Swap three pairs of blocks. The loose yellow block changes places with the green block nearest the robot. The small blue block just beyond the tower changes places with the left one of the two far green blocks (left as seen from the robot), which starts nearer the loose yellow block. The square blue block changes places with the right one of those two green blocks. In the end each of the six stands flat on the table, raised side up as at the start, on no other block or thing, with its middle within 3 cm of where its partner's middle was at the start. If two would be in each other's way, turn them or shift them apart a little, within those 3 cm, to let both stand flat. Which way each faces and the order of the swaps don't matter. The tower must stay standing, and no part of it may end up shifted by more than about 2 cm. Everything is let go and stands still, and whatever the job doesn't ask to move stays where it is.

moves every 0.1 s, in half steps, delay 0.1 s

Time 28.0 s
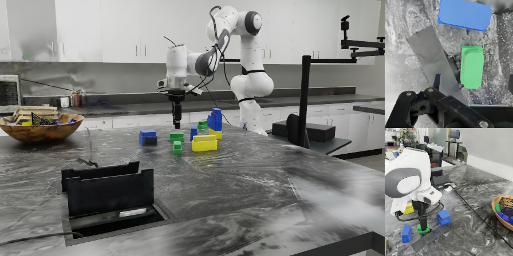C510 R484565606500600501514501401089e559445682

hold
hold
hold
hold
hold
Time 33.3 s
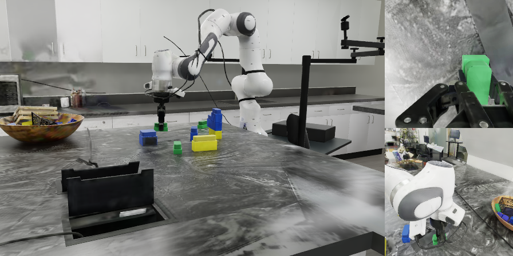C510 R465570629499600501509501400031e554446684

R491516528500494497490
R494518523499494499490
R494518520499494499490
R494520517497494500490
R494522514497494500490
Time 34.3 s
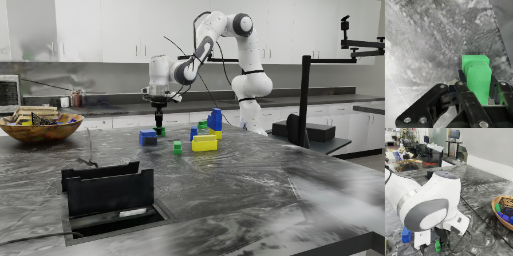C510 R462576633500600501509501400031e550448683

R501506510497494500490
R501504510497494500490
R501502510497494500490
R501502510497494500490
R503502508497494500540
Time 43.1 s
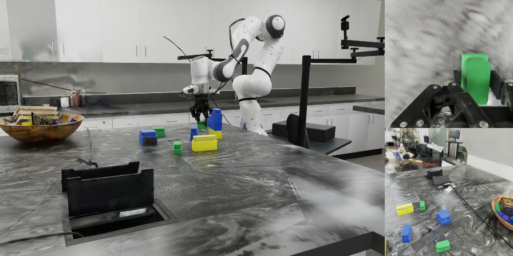C510 R514575685508599508584498446040e603447721

R500502500500500500466
R500500500500500500470
R501500499500500500470
R494484491500504503470
R487468484497506506490
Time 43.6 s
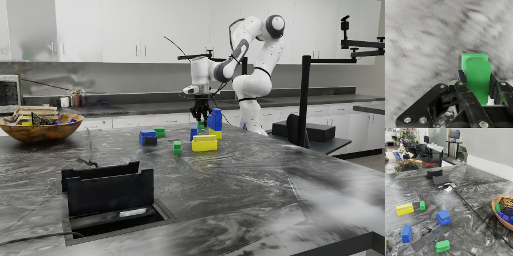C510 R514576685507599508584498445031e602447721

R470458467497514506490
R455448449499522504490
R446452435499528501490
R442462425500532497490
R445478425503530494490
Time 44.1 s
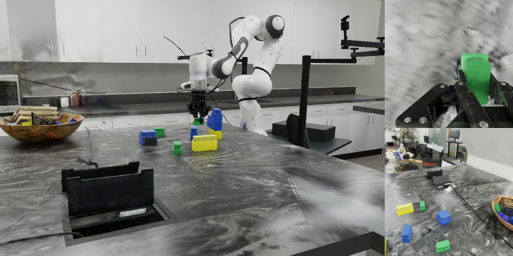C510 R507569678503600505575502434031e599446719

R445490425503530492490
R449500426503526492490
R452504429501526493490
R459508431500522494490
R466510432500520494490
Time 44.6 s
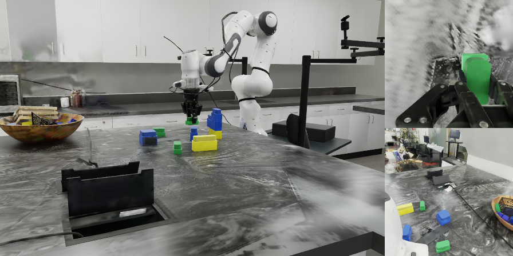C510 R499569667505600506563502423031e587442712

R480508435500516494490
R492506438499514496490
R497502449499510496490
R503504458497506497490
R506506463497504497490
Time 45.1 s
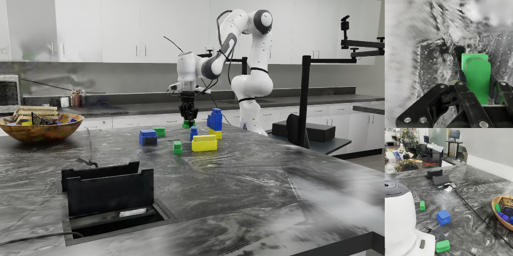C510 R497571659506600506557502418031e580441706

R507506467
R507510473
R506512477
R506514480
R506510483
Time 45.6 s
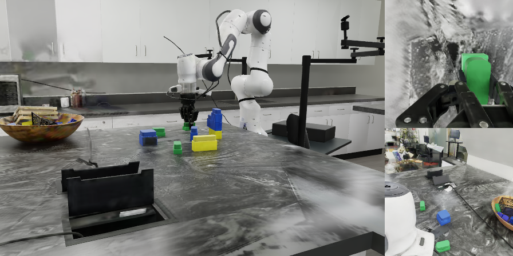C510 R497574657506600506557502418031e578441704

R507510484
R507510484
R507506484
R507504484
R507502484
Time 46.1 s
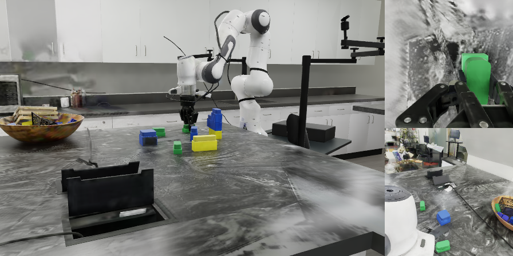C510 R497576657506600507557502418031e576441702

R507502484
R507502484
R507502484
R507502487497502497540
R504502493500500497540
R501500499500500497540
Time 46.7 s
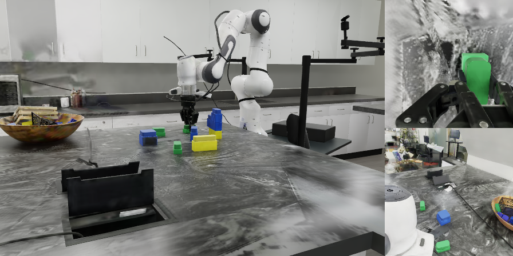C510 R498576655507600505556500417040e576441702

R499500501501500499540
R494496503500500500539
R493494504500500500530
R493494504500500500520
R496494504500498500510
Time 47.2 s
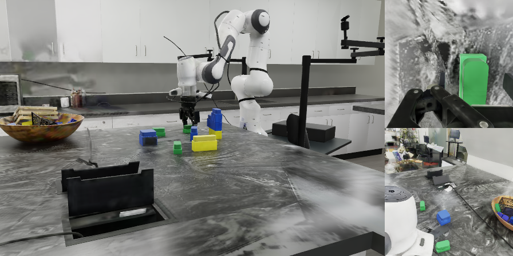C510 R498576654507600505555500417083e575441701

R500496503
R503498503
R503498503
R503498503
R503498503
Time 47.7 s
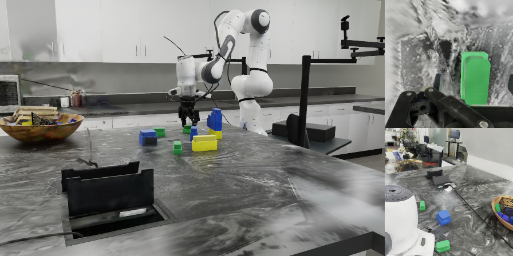C510 R497576654507600505556500417088e575441701

R503498503
hold
hold
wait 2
R501480496
R501460490500502500500
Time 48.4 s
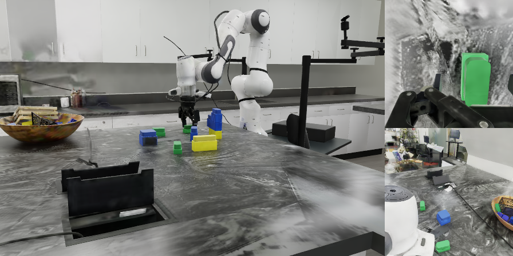C510 R498576655508600505556500417088e575441701

R502444467499504501500
R502434448499508501500
R507438428499510501500
R514448415500512500500
R520464404500514500500
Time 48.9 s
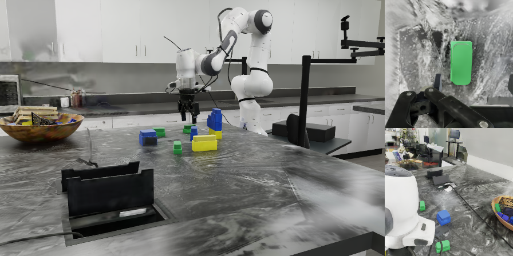C510 R497565647507600505556500417088e578441702

R523474401500514500500
R523486398501514499500
R520494398501514499500
R517500395503516497500
R516506394503516497500
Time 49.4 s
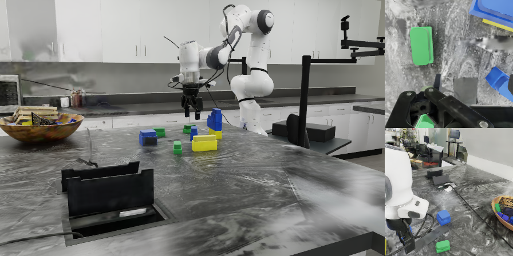C510 R501560632507600504552500415088e578441700

R517508393503516497500
R517510393503516497500
R517510393503516497500
R517510393501516496500
R517512393501516496500
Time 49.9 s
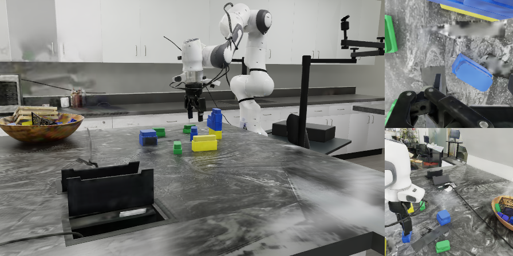C510 R505559614507600504548500412088e573441692

R517512393503516497500
R517514393503514497500
R519514394503514497500
R516514400503514497500
R516514405503514497500
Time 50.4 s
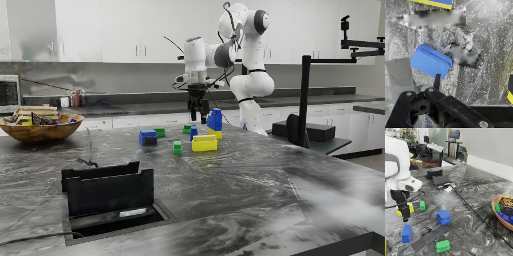C510 R508559596508600503543499410088e567443684

R513514414503514497500
R513514419504514499500
R510514425504514499500
R510514431503512500500
R509514435503512500500
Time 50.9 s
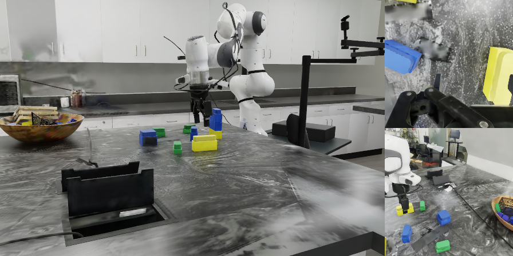C510 R511559583509600503539499408088e562446676

R509514443504510501500
R506514458504510501500
R503514463504508501500
R502514467504508501500
R503514469504508501500
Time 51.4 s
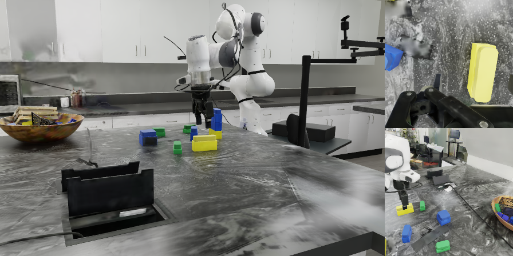C510 R512559575510599502537498407088e560448672

R503514475506508503500
R503514475506508503500
R503514475504508504500
R503514472504508504500
R503514477504508504500
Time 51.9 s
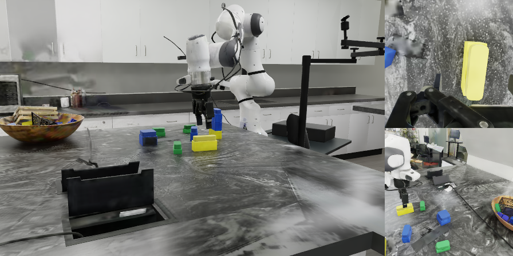C510 R513559572511599502536498407088e559449670

R501514482504506504500
R500514489504506504500
R497514492506506503500
R499514493506506503500
R499514493504506504500
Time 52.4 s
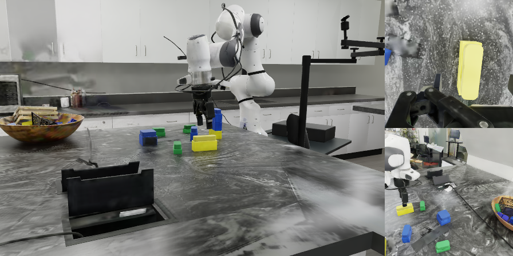C510 R513559570511599502535498407088e558450669

R499514493504504504500
R497510494
R496506496
R494502500
R494498503
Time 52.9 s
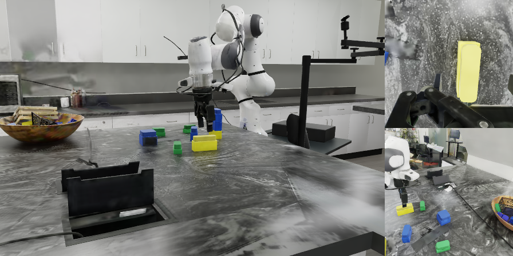C510 R514561569510599504534500406088e557451667

R497498503
hold
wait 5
R500512503
R500526500
R500536500
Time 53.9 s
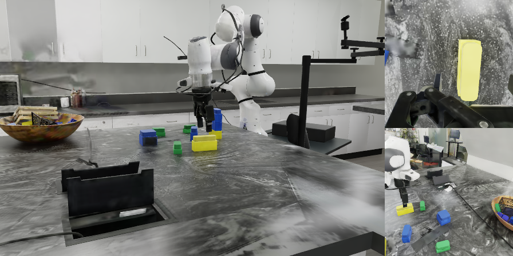C510 R513561569510599504533500406088e557451666

R499546499
R499540499
R499538499
R497532497
R500528497
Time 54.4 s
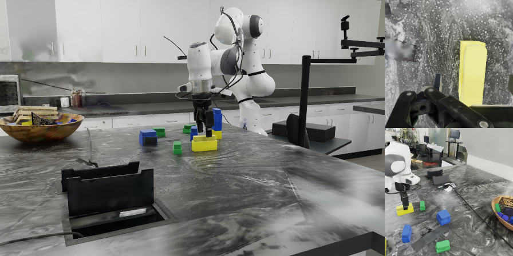C510 R513566569510599504533501406088e556452665

R500528497
R500528497
R499526499
R499526499
R499524499
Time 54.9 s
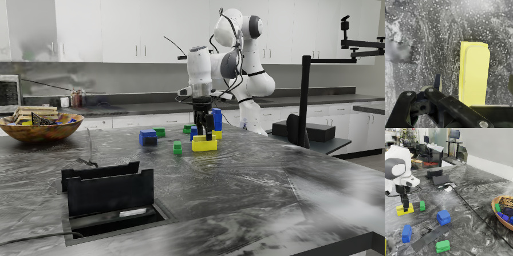C510 R513569569510599504533501406088e556453664

R499520499
R499516499
R499512499499500501460
R499512499499500501460
R499510499499500501460
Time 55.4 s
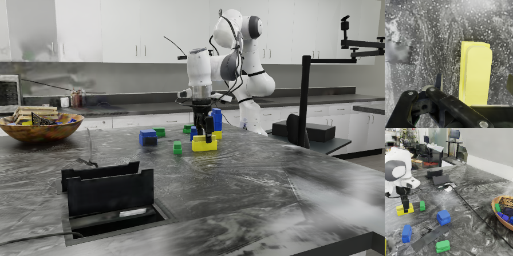C510 R513571569509599504533500406075e555453663

R499508499500500500460
R500504500500500500460
R499500499500500500460
R499498499500500500460
R500498500500500500466
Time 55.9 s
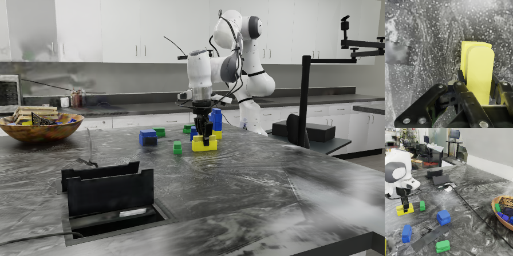C510 R513573569509599504533500406033e555454663

R500498500500500500469
R500498500500500500469
R497482508500500500469
R496464518
R490448541
R487434564500502500490
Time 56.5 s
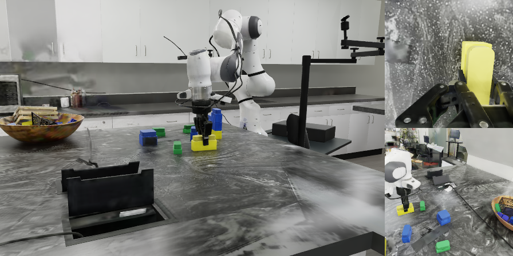C510 R512572569509600503533500406032e555453664

R487430586
R488430602501502496490
R493436609
R495440612500502494490
R500448610499500493490
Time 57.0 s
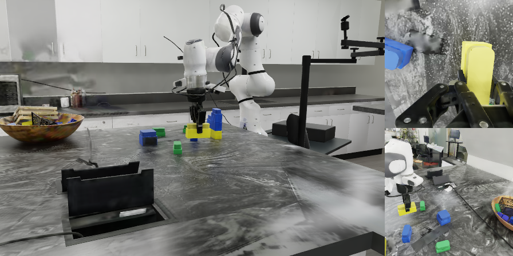C510 R506561583506600504530502405032e560447674

R503452607499500493490
R503458607499500493490
R503462607497502492490
R503468607497502492490
R503472610497502492490
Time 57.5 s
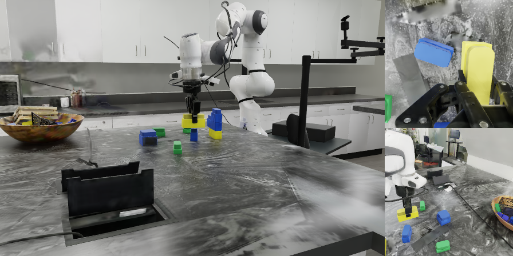C510 R501554601506600504528502404032e566443685

R504480609496502493490
R505484607496500493490
R505490607496500493490
R504494606497500494490
R504496606497500494490
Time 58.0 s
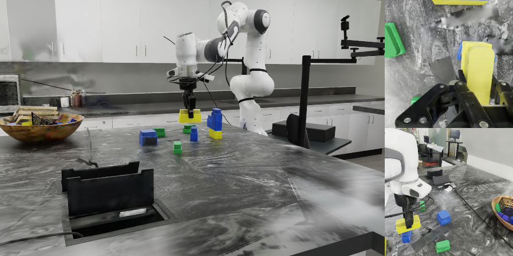C510 R498553617508600504526502403032e572441693

R504500606496500496490
R505502607497500497490
R505502607497500497490
R507504606497500500490
R510504606497500500490
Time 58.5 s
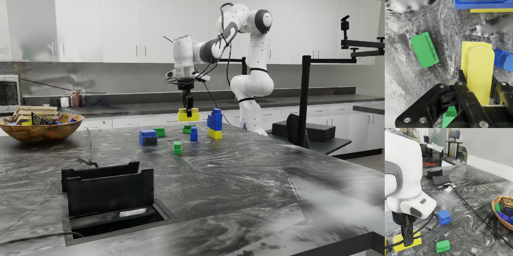C510 R496555637511599504523501403032e578441702

R512506606497502503490
R517506605
R524506603497502503490
R531506602
R536508599497502503490
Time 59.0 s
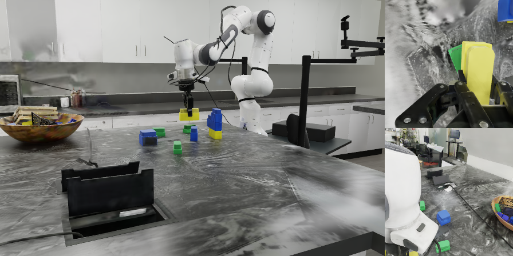C510 R498557654511599504520501402032e584441708

R541510598496502504490
R546514592496502504490
R548514585496502504490
R548516577496502504490
R544518569496502504490
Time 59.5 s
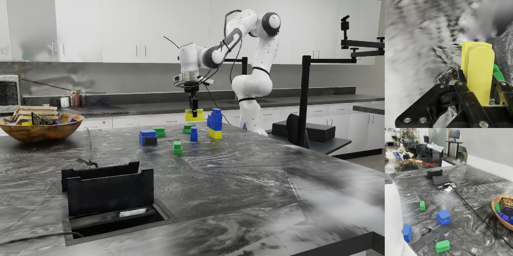C510 R504560670512599503517501401032e594444715

R541520561
R538520558497502506490
R534520551
R531520545
R523514534
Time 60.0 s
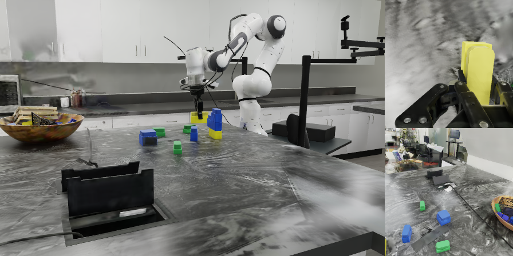C510 R511565680512599503514501401032e604447719

R517516528
R514516525
R510516524
R507516521
R504516518499500501490
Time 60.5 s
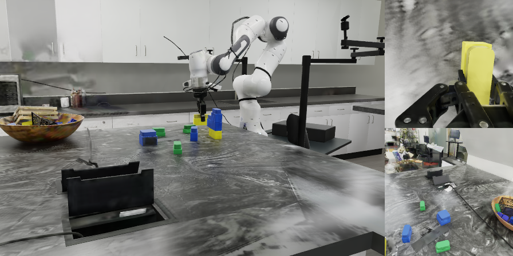C510 R514568683511599502514501401032e607449720

R501516516
R500514514
R500514514
R497516514
R497514514
